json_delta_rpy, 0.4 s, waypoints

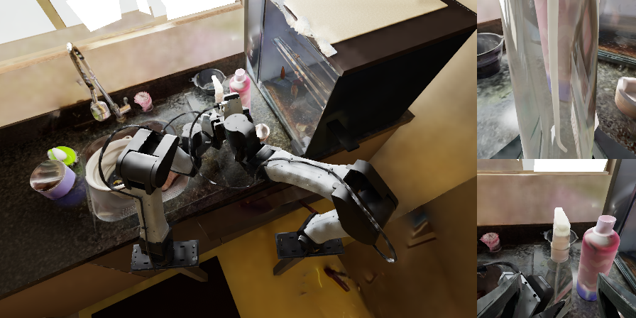R 361 5 255, 96 23 -18, 24 -97 3, 67. L 439 29 80, 80 -55 -26, -57 -82 1, 34. Camera -143 -5 833, 50 -2 -87, -8 -100 -2

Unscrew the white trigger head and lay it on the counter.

{"right": {"position": {"x": 56.3, "y": 11.5, "z": -0.1}, "rotation": {"roll": 0.8, "pitch": -0.8, "yaw": 1.5}, "grip": 0.67}, "left": {"position": {"x": 0.0, "y": 0.0, "z": 0.4}, "grip": 0.00}}
